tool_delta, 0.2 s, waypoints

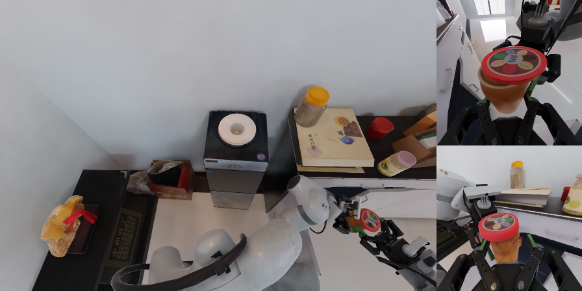R 551 833 137, -48 12 87, 87 1 49, 86. L 542 879 137, 82 46 -36, -40 0 -92, 75. Camera 1305, -3 86 51, 100 4 0

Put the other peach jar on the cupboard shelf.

R498494511499499499500 L500500500500500500459
